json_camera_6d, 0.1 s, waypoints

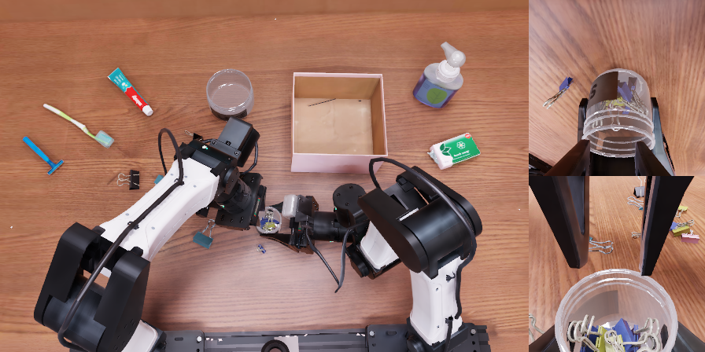R 12 93 898, -94 -3 34, 15 -93 34, 50. L -13 76 854, 39 41 82, 24 -91 34, 28. Camera 908, -1 -33 -94
{"right": {"position": [0.012, 0.093, 0.898], "rotation": [-0.303, -0.370, -0.878, 0.151, -0.928, 0.340], "gripper": 0.050}, "left": {"position": [-0.013, 0.076, 0.854], "rotation": [-0.891, -0.061, 0.450, 0.236, -0.909, 0.343], "gripper": 0.028}}

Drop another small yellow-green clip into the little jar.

{"right": {"position": [0.012, 0.093, 0.898], "rotation": [-0.302, -0.372, -0.878, 0.153, -0.928, 0.341], "gripper": 0.045}, "left": {"position": [-0.068, 0.021, 0.851], "rotation": [-0.889, -0.261, 0.376, 0.369, -0.895, 0.251], "gripper": 0.027}}
